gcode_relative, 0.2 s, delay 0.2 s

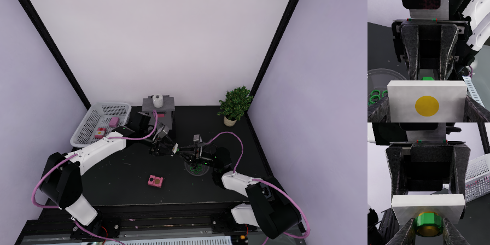R 245 -64 234, 26 96 10, 91 -21 -35, 21. L 254 -34 241, -29 -92 -26, -91 19 36, 53. Camera -113 -54 847, 65 -4 -76, -4 -100 2

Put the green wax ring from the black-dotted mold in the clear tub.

T1 G91 G1 X-1.0 Y-10.9 Z-9.9 A-3.6 B4.7 C-4.1 S15.6
T2 G91 G1 X-2.8 Y19.4 Z-8.2 A5.9 B-3.5 C-1.5 S46.8
